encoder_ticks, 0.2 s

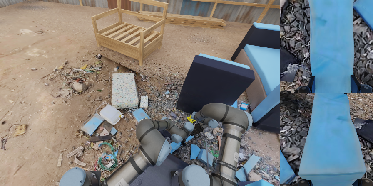R joints -118 -164 -79 -66 116 -161, 445 -557 60, -29 65 -70, 86 50 11, 59. L joints -144 -164 -60 -47 90 7, 360 -420 117, 0 0 -100, -88 -48 1, 58. Camera -112 3 1326, 67 -4 -74, -3 -100 3
702,187,1147,1296,3369,218,59,410,182,1368,1517,3070,2132,58

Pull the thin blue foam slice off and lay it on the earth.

702,187,1147,1295,3369,218,19,410,198,1359,1510,3070,2133,45
